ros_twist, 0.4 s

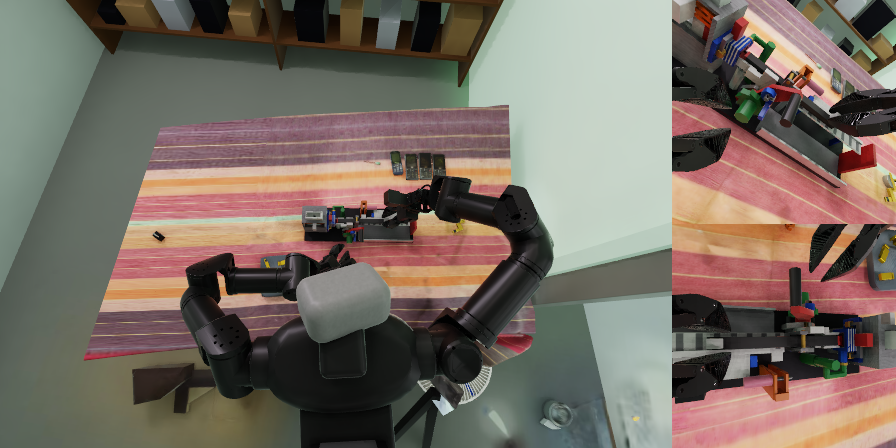R 436 -185 110, 4 46 -89, 100 -8 0, 22. L 334 -28 92, 63 -39 -67, -76 -50 -42, 21. Camera 66 0 1286, 30 0 -96, -5 -100 -2

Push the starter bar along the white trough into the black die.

right_twist: {linear: {x: 0.000, y: -0.019, z: 0.000}, angular: {x: -0.10, y: 0.01, z: 0.01}}
right_gripper: {position: 0.022}
left_twist: {linear: {x: 0.000, y: 0.000, z: 0.000}, angular: {x: 0.00, y: 0.00, z: 0.00}}
left_gripper: {position: 0.022}
